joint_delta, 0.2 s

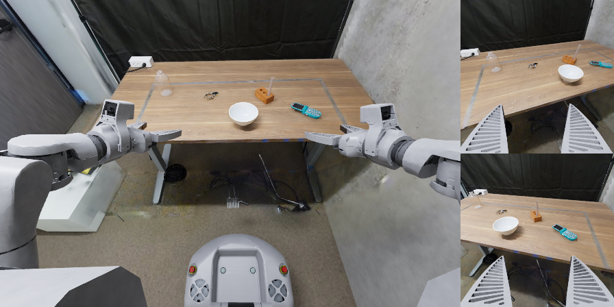R joints -75 -18 27 -155 18 -77 23, 478 -281 207, 79 20 -58, 25 -97 0, 118. L joints 72 21 -25 -155 -23 79 -20, 488 260 216, 78 -23 -58, -29 -96 -1, 119. Base. Head 0 53. Camera 53 25 658, 60 1 -80, 0 -100 -1

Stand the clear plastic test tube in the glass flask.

B511499501
